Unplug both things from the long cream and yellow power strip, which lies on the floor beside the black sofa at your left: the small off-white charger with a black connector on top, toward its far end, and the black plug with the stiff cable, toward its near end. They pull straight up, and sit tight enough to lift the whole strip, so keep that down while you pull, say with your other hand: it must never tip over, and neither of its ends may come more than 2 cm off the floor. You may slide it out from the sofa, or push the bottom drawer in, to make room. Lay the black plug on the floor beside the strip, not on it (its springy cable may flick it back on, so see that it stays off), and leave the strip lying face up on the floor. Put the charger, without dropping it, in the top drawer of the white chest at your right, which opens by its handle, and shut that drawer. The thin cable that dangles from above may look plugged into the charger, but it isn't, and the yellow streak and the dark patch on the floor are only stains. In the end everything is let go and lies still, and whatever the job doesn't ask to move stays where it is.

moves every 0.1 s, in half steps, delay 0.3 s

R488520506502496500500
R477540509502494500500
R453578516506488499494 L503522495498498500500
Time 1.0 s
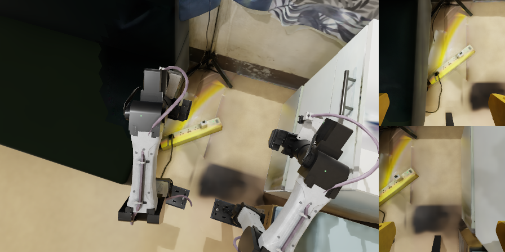C573 R581676289513588545596501470094 L485674322516586548595499470094

R433600522511482498494 L507544487496496501500
R422620519510482500492 L513584472494490501494
R424626519508482502495 L517608461496484501494
R423630521506484501493 L517628451492478500493
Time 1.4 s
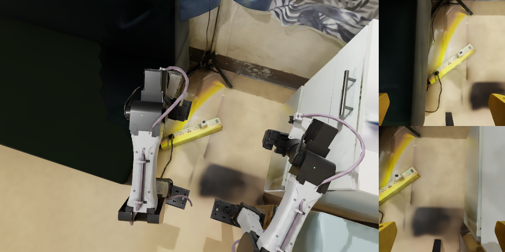C573 R575689293510587549598501478089 L485679321516587546595499470094

R425630522508484502495 L516636450489474502495
R426630520508484500493 L513638454489472502493
R428628518506484499495 L510638455491472502495
R428630520506484499493 L510636455491470502494
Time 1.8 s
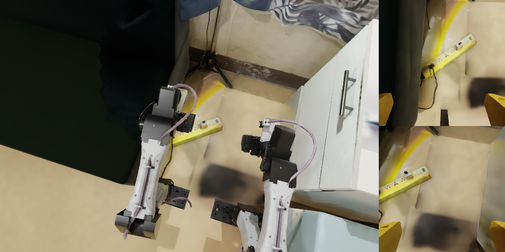C573 R563710298503584554600502491081 L489698315513589543596499473085

R430638521504484501495 L510636457491470502495
R434646520500484500494 L508640465491468502493
R438646521498484500500 L505642470491464502495
R445648526496484499500 L498650481487462501493
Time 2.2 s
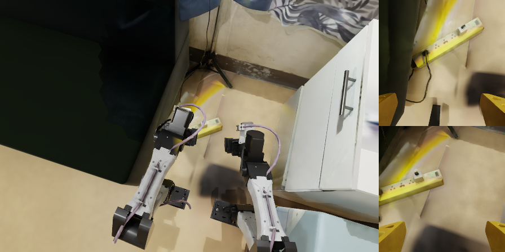C573 R550732304496579561600501505073 L493723307507592537598499482077

R452650530494484499500 L492652488487460501495
R460650538494482499500 L485652501487456501493
R465646547494480499500 L480650508485456503495
R464632570500478500500 L476648515485454503493
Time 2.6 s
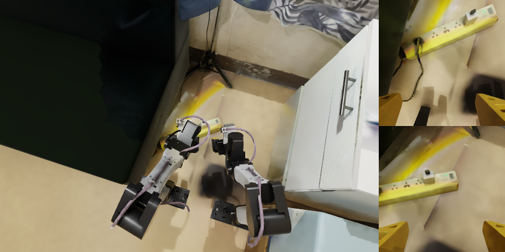C573 R539756311489577563599501516069 L495749304502594534600499497068

R460624585506474501500 L471646520487454501495
R464594570506476501500 L476612517489462502500
R469568553506480501500 L484576523496470501500
R477526538508486502500 L496532528502480498500
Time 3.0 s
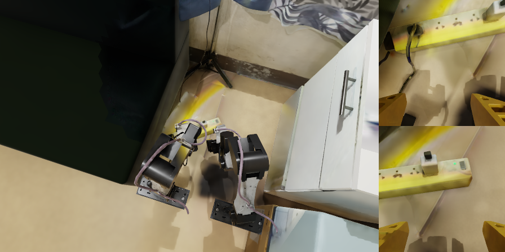C573 R535783317486580558597501522069 L494775306496596528599499517059

R481506529508490502500 L499512524504488499500
R485496521505492503500 L498500518504492499500
R485496519505494503500 L498500516504494501500
R487496520505494503500 L499500514504494501500
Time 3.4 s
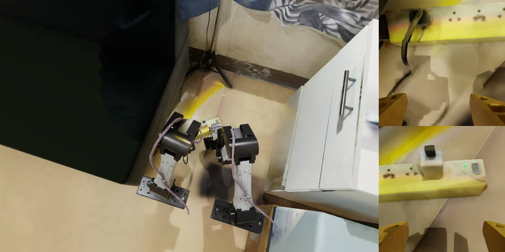C573 R533795322482580557596501529069 L492788307492597522596502530058

R488496518506494501500 L499500514504496501500
R491496514504496501500 L498500510
R492498506 L496500507
R495500503 L499500504
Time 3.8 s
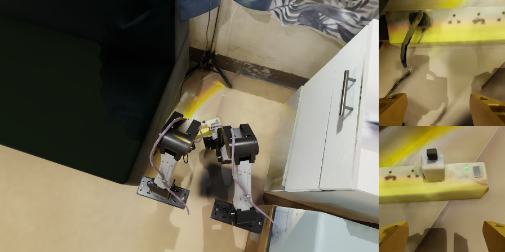C573 R532795324481579558595501530069 L492788308492597522595501531058

hold
hold
hold
hold
